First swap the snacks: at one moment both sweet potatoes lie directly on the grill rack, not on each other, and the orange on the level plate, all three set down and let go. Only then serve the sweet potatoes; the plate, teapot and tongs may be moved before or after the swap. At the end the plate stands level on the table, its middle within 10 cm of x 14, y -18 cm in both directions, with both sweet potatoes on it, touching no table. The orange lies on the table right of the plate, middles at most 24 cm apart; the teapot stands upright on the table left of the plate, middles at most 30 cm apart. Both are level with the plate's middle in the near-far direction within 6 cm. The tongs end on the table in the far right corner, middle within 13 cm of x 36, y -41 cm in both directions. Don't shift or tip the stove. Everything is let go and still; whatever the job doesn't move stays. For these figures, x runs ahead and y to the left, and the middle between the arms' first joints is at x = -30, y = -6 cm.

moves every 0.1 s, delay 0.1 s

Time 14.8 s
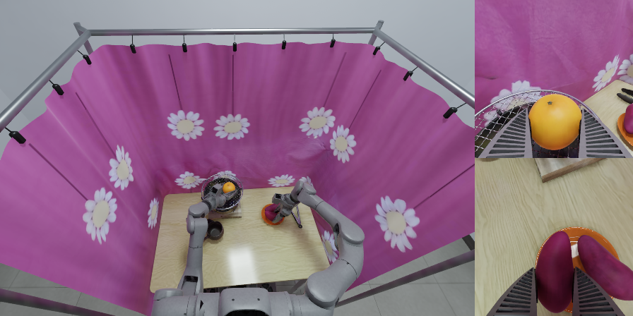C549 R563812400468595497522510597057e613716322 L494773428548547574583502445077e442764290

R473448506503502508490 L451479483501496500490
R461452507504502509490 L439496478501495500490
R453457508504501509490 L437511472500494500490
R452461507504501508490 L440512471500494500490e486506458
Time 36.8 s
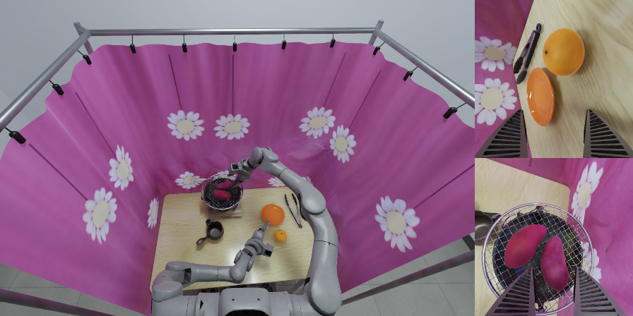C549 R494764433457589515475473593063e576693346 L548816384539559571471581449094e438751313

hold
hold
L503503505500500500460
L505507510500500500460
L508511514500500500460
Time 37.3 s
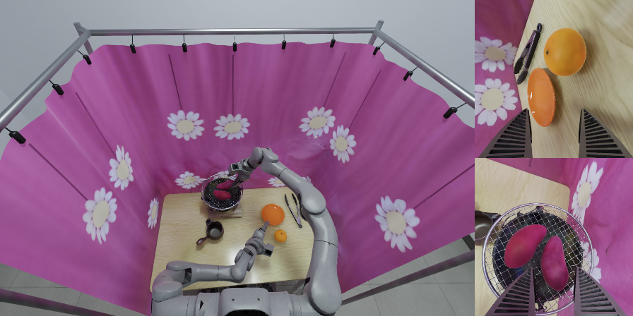C549 R494764433457589515475473593063e576693346 L549817386539559571471581449051e439751314

L510515515500500500473
L512516516500500500482
L512517515
L510514512
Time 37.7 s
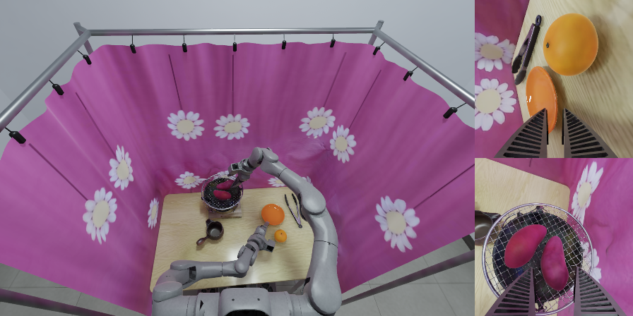C549 R494764433457589515475473593063e576693346 L553822393539558571470581450023e443752314

L508512509
L504507505
L502504501
L500502499
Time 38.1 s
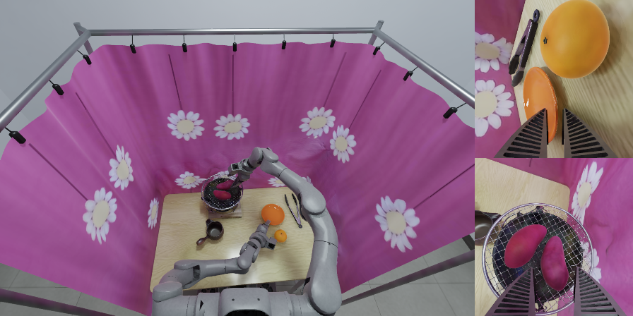C549 R494764433457589515475473593063e576693346 L555825396539558571470581450023e446752315

L500502499
L500502499
L500502499
L500502499
hold
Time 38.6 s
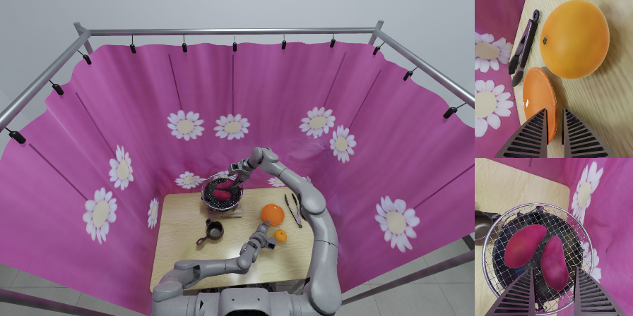C549 R494764433457589515475473593063e576693346 L555825396539559571471581449023e446752315

hold
hold
hold
R489519505500502500513 L500499500500500500477
R478537509500504500513 L500499500500500500477
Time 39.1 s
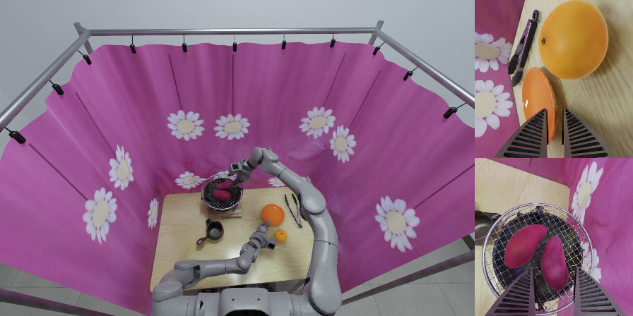C549 R493765435456589516476472593068e573695346 L555825396539559571471581449008e446752315

R477542505499503500507 L500498500500500500492
R483537502 L499498500
R491522501 L497489498
R496511499 L495480497
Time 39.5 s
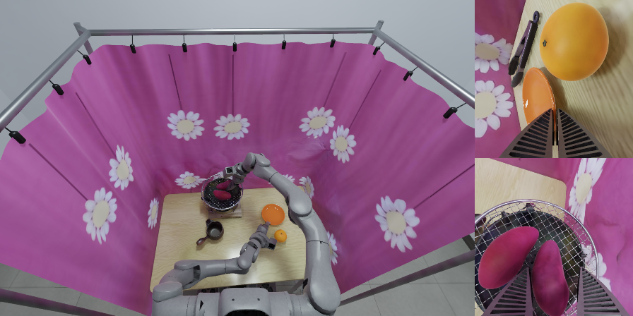C549 R485777437456589516479472594074e566701346 L555825394540559570471581448004e445752314

R500504499 L477482488501497500496
R501503499 L459491478501496500496
R501503499 L448501466500495501496
R502503499 L445503463500495501496
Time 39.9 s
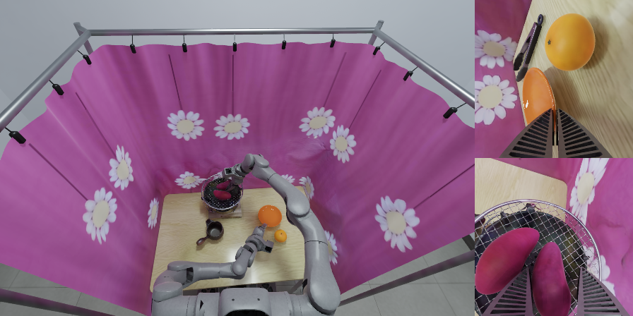C549 R485778437457589517479472594074e564701346 L544819386537558572473581449004e436752311

R501503499 L447502461499496501496e459509466
R501502499 L449501462499497501496e458507462
L460508463
L468512470
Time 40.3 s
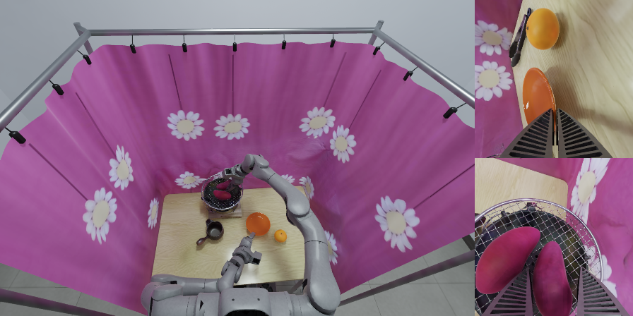C549 R485778437457589516478472594074e564702346 L526820371535559573474581447004e422755300

L481513485
L491515495e494506481
L498511499e499506486
L500506495
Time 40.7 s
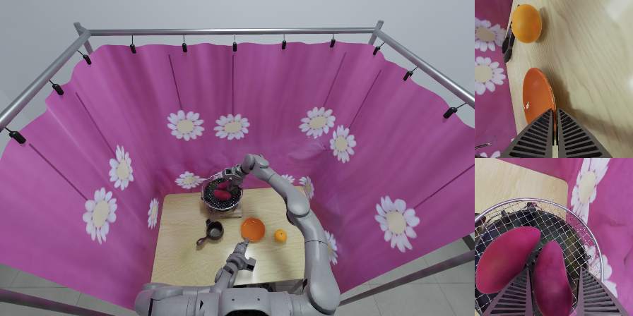C549 R485778437457589516479472594074e564702346 L521825368534560573474580446004e417755293

L501499498
hold
hold
R500500501500501500460 L500499500501500500540
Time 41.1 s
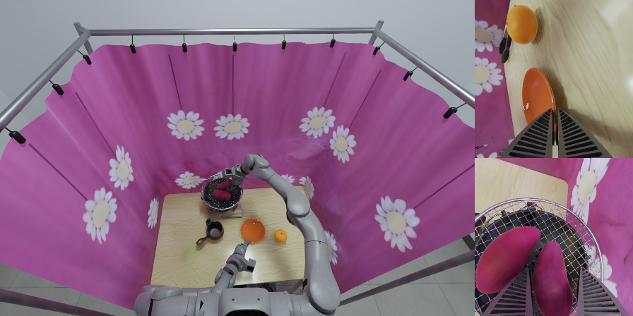C549 R485778437457589516479472594074e564702346 L522825368534559573474580447004e417756292

R500499501500500500460 L500499500501500500540
R499499500500500500460 L495491490500499500540
R498499499500500500460 L489485480500497500517
R499498499500500500460 L486485479500493501508e505511476
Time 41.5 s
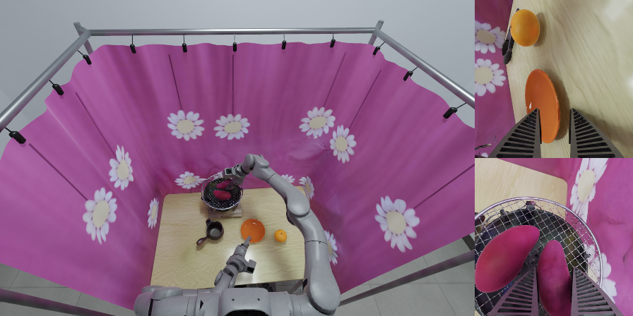C549 R485778436457589516479473594052e564702346 L521821364533558574474581448051e418757289

R500497501500500500460 L487488483500490502500e515518470
R500485501 L490490483498489502500
R500473501 L488489488498489502500
R508463494499500501490 L484477497498493501500e503507476
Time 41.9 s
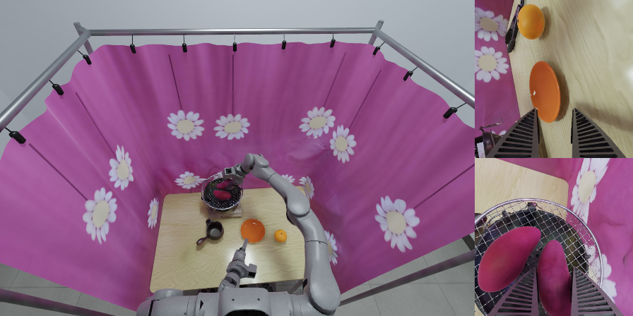C549 R486775436458589516478473594052e567699346 L515814359520559578478581445052e421761281

R517459488 L481468502498497501500e489500475
R534472479497500502490 L487472496498503501500
R544485472495500503490 L490478495498505501500
R551500466493501503490 L493487500499503501500e485493493
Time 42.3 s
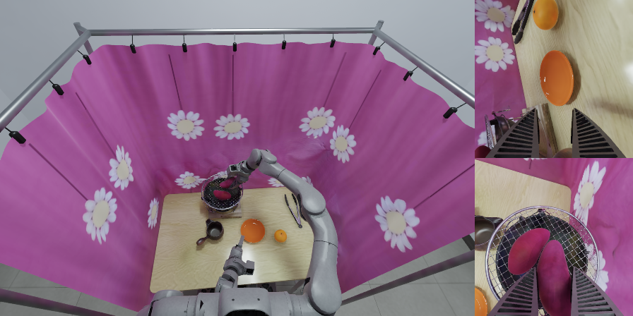C549 R496765428455589511478477595052e581694344 L509803359520561577478579443052e419761276

R553507463493502502490 L497495502e494499488
R550517460494503501490 L501504495
R545523459495503501490 L502502497
R538532459497504500490
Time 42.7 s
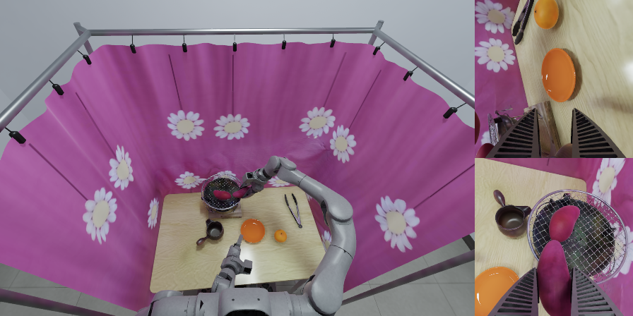C549 R516772413454589505480484597052e602694336 L508802359520561577476579443052e417760274

R533540458498505499490
R526548458499506497490 Le499500491
R521553462501507496490 Le499501489
R515558469502507496490e517528475 L501502497
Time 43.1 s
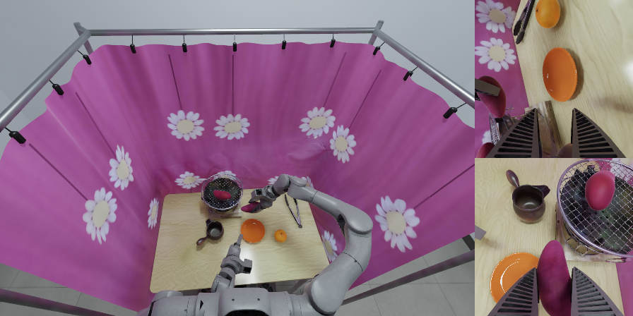C549 R526790398458590509487485598052e615700325 L508802359520561576476579443052e417760273

R511562475502506496490e510533480 L500500499
R506560482501505497490
R502553490501504498490
R500538496 Le499500490
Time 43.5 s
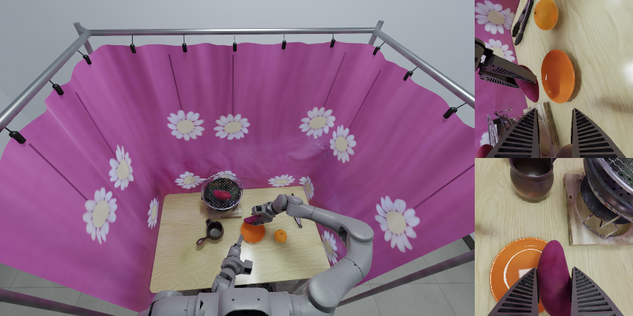C549 R529811392462591515494481598052e618709319 L508802359520562576477579443052e417761271

R500528496 Le499500489
R498514498 L501501498
R498505498
hold
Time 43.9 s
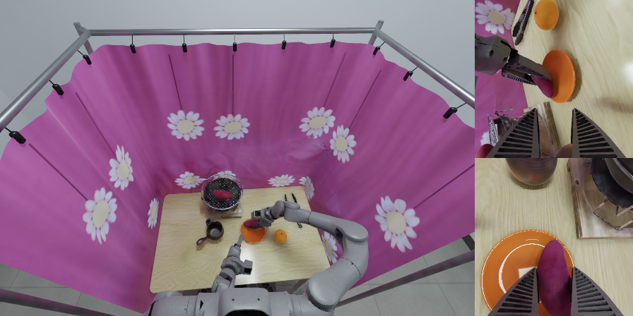C549 R530819391463592515495482598052e617713319 L508802359520561576477579443052e417761269

hold
hold
hold
hold
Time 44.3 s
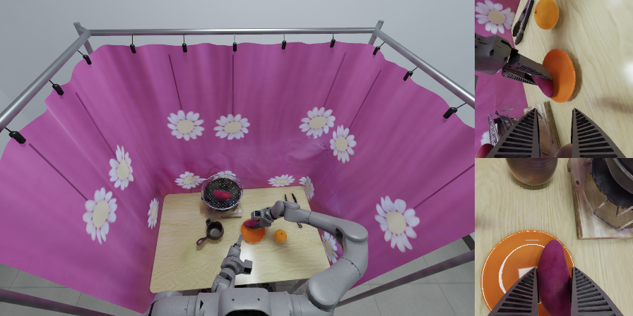C549 R530819392463592515494482598052e617713319 L508802359520561576477579443052e417761269

hold
R499499500500499500514
R500499500500499500514
R504485498499500500513
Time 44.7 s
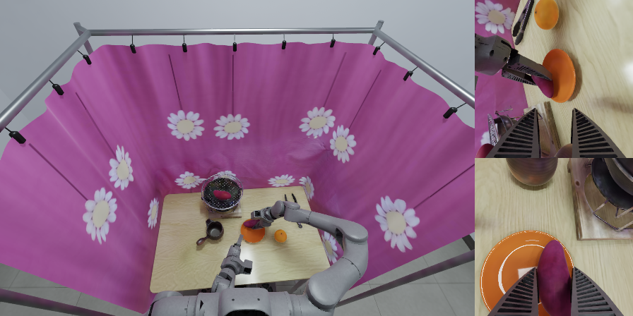C549 R529818391463592515494481598056e617712319 L508802359520561576477579443052e417761269

R509470497
R503450505495504499500
R493437513492508498500
R478435524491510498500
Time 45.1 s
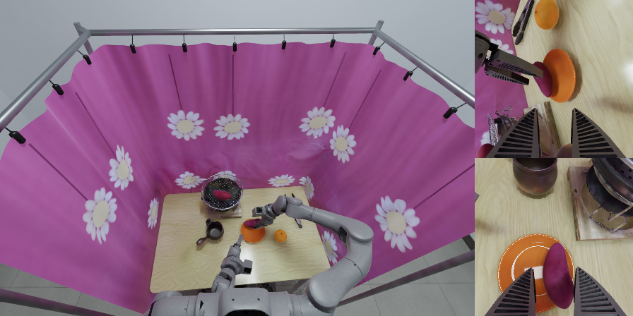C549 R530803391465593509498489599063e615707323 L508802359520561576477579443052e417761269

R469439527491510499500e460484542
R461444530492511501500e455488539
R457452525492512503500
R452456527495512505500
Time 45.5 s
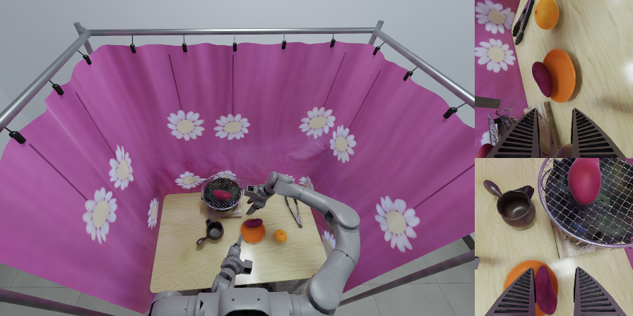C549 R516782402465594504515502599063e600700336 L508802359520561576477579443052e417761269

R448455531497512507500
R448463529499510508500
R448468528500508508500
R460484519500505506500
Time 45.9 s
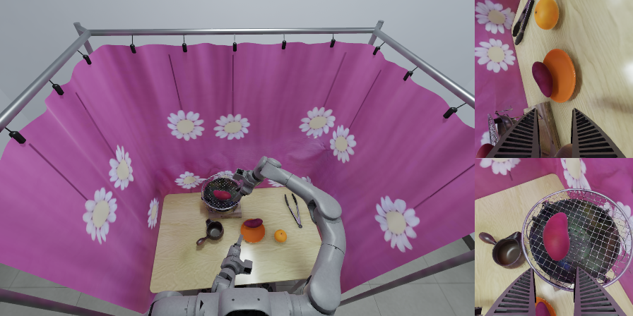C549 R497766415456589508529505596063e584697344 L508802359520561576477579443052e417761269

R470498511500502503500
R484503503
R492500500
R498499500
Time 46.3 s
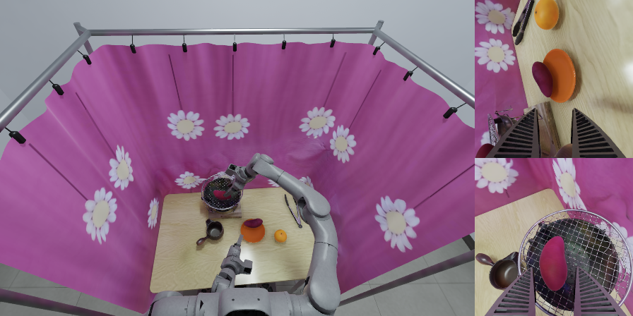C549 R490766417454588509530506595063e576698346 L508802359520561576477579443052e417761269

R498498500
R498498500
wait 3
R493512501500501501512
R486525503500502501513
R483534501499502500508
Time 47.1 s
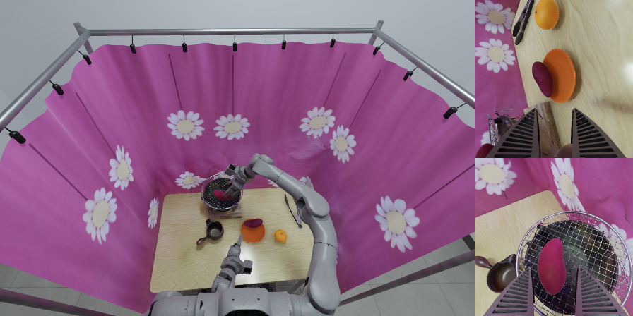C549 R487769419454588511532505595073e574700346 L508802359520561576477579443052e417761269

R481533501499502500500
R485525501
R489519500
R496510501
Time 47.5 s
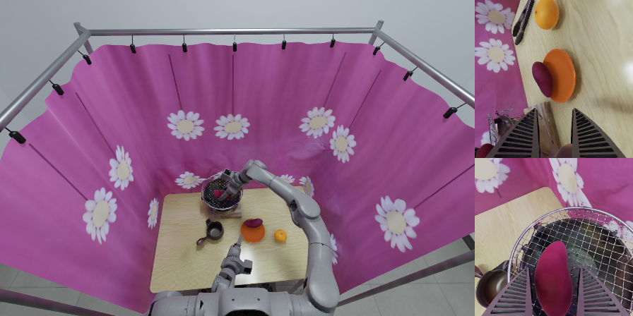C549 R481779419453588511534507594074e569705345 L508802359520561576477579443052e417761269

R500505500
R502503501
R502503501
R502502500
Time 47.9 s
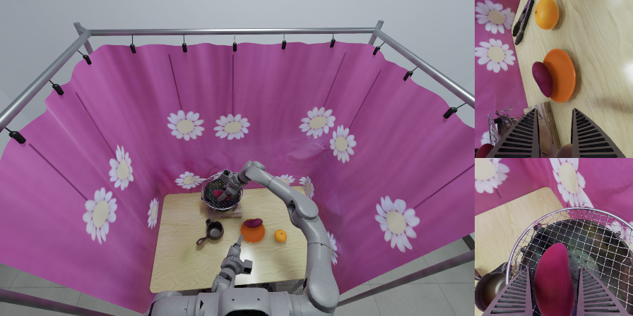C549 R480780419453588511534507594074e568706345 L508802359520561576477579443052e417761269

R502502500
R502502500
R502501500
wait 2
R501500500500500500460
